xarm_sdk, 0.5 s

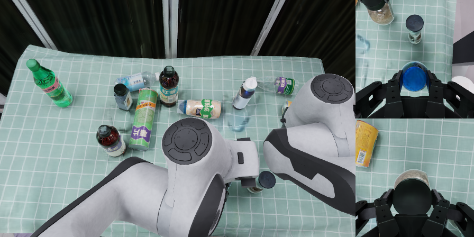R 456 -327 117, 1 -18 -98, -100 -6 0, 61. L 326 -117 203, 2 -34 -94, -100 -6 0, 37. Camera 218 15 844, 37 -2 -93, 4 -100 4
right.set_servo_cartesian([456.5, -327.2, 117.1, -179.9, -10.5, -86.9])
right.set_gripper_position(610)
left.set_servo_cartesian([326.1, -117.2, 202.7, -180.0, -20.1, -86.7])
left.set_gripper_position(374)

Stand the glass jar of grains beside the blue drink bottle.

right.set_servo_cartesian([456.4, -325.8, 116.8, -180.0, -10.2, -86.8])
right.set_gripper_position(210)
left.set_servo_cartesian([325.9, -117.3, 201.8, -179.9, -20.2, -86.7])
left.set_gripper_position(644)
